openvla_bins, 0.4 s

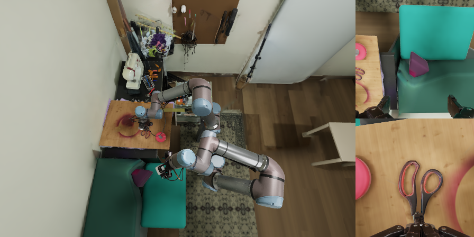R -272 64 1464, -1 38 92, -98 -20 7, 0. L -88 290 1011, -44 37 82, 0 91 -41, 87. Camera 1450, 0 -38 -93

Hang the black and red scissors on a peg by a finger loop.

128 128 128 128 128 128 0 128 128 128 128 128 128 255
